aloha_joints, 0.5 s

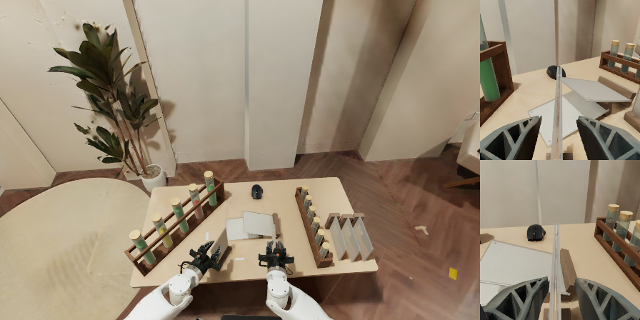R joints -76 -54 40 -120 50 16 -65, 480 -114 177, 95 -6 -32, -6 -100 0, 30. L joints 88 -25 -55 -121 -56 3 16, 461 152 177, 85 -43 -29, -45 -89 -1, 30. Camera -59 8 1243, 71 3 -71, 3 -100 -2
[1.537, -0.430, -0.966, -2.113, -0.972, 0.058, 0.286, 0.35, -1.325, -0.940, 0.690, -2.099, 0.879, 0.287, -1.135, 0.35]

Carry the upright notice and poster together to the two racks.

[1.534, -0.434, -0.964, -2.111, -0.967, 0.060, 0.286, 0.00, -1.321, -0.939, 0.688, -2.090, 0.874, 0.276, -1.119, 0.00]
